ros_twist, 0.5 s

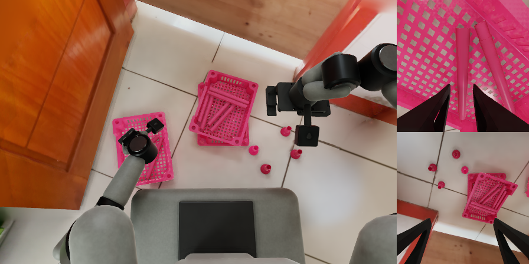R 361 -173 336, 2 1 -100, 2 100 1, 89. L 340 244 23, 0 0 -100, -70 -71 0, 33. Camera 121 57 942, 30 -2 -95, -1 -100 1

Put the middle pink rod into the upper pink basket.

right_twist: {linear: {x: 0.000, y: 0.000, z: 0.000}, angular: {x: 0.00, y: 0.00, z: 0.00}}
right_gripper: {position: 0.089}
left_twist: {linear: {x: 0.000, y: 0.001, z: -0.005}, angular: {x: -0.01, y: 0.00, z: 0.00}}
left_gripper: {position: 0.000}
